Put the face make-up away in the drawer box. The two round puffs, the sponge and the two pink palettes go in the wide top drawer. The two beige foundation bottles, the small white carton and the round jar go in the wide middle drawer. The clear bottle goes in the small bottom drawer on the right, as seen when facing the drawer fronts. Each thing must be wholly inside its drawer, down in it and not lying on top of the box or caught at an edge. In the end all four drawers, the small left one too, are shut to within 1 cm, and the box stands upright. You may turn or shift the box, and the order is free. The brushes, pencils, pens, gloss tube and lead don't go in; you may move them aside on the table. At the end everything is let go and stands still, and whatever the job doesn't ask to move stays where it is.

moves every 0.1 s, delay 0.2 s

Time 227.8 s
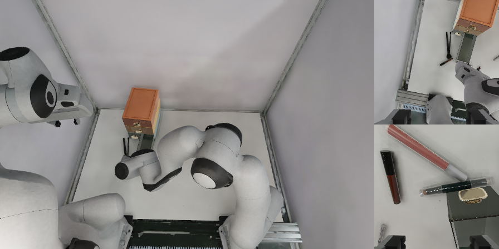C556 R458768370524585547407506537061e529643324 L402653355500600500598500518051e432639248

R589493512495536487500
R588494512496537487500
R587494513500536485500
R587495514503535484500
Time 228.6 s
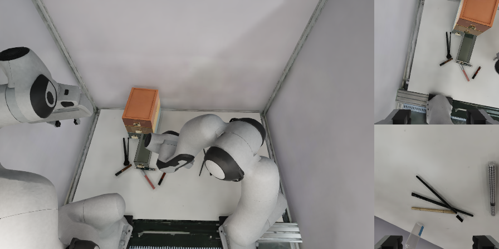C556 R519762380575566504470528591063e541638328 L402653355500600500598500518051e432639248

R583501519513526471500
R584503522514525469500
R581506523513523470500
R578509524512521472500
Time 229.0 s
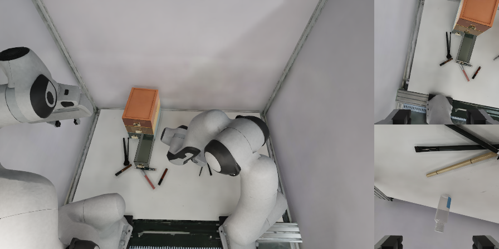C556 R547759383589542485507519598063e542641333 L402653355500600500598500518051e432639248

R569515519510517477500
R562520515508513481500
R544522510505507488500
R529521507502502492500
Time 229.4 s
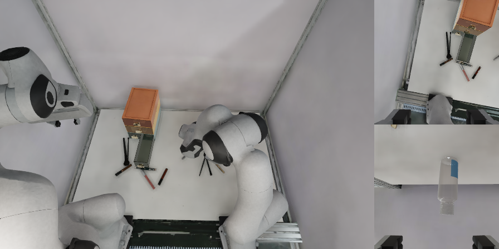C556 R568759385592524470529506595063e543646340 L402653355500600500598500518051e432639248

R513517508501499496500
R504513510501497498500
R500510511501497499500
R500509512501497500500
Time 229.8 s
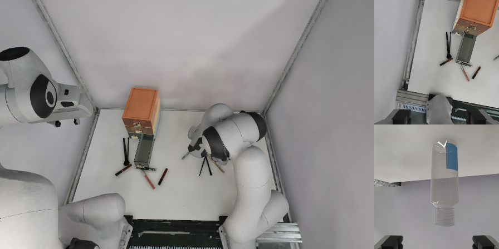C556 R578763384592518464536501593063e543649345 L402653355500600500598500518051e432639248

R499509512501497500500
R500509512501497500500
R499509510
R500508507
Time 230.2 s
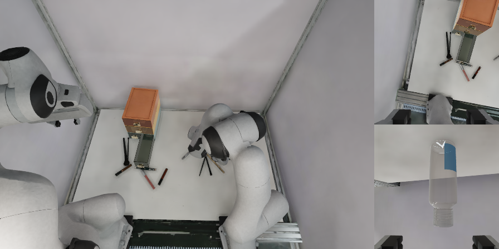C556 R578763386592518466535500594063e543650346 L402653355500600500598500518051e432639248

R500506503
R500504501
hold
hold
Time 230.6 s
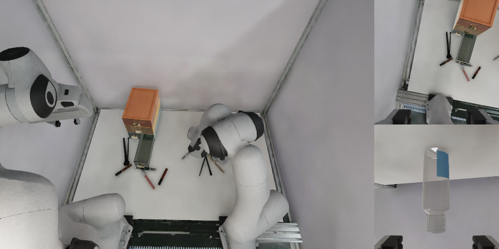C556 R578765387593517467533500594063e542652347 L402653355500600500598500518051e432639248

R500498500
R501498500
R500498499
R500498499
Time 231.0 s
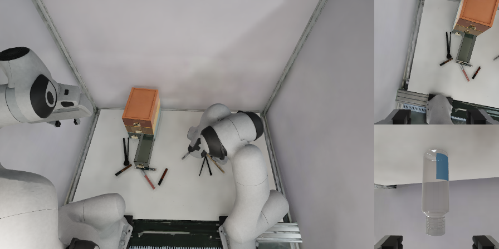C556 R578766388593517467533500594063e542652348 L402653355500600500598500518051e432639248

R500498499
R500498499
R500498499
R500498499
R505499496
R511500494
R519502490
R525503486
R527504485
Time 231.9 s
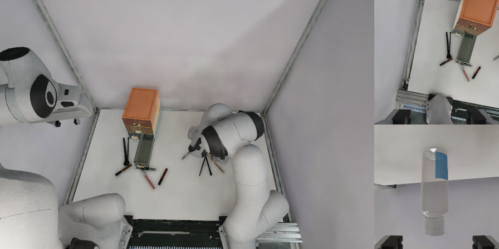C556 R580766387593517467533500594063e543652348 L402653355500600500598500518051e432639248

R527503486
R523503488
R520502489
R513501492
